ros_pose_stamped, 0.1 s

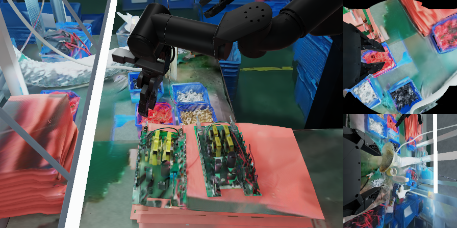R 372 -222 225, 80 12 -58, 15 -99 0, 108. L 531 250 88, 13 -5 -99, -33 -94 0, 41. Camera 389 1112 800, 6 -76 -64, -100 -7 0
right_pose: {position: {x: 0.3725, y: -0.2224, z: 0.2253}, orientation: {x: -0.887, y: -0.067, z: -0.455, w: 0.032}}
right_gripper: {position: 0.1080}
left_pose: {position: {x: 0.5308, y: 0.2497, z: 0.0875}, orientation: {x: 0.984, y: -0.166, z: 0.069, w: 0.012}}
left_gripper: {position: 0.0406}

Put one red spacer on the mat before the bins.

left_pose: {position: {x: 0.5327, y: 0.2498, z: 0.0856}, orientation: {x: 0.985, y: -0.162, z: 0.066, w: 0.012}}
left_gripper: {position: 0.0238}
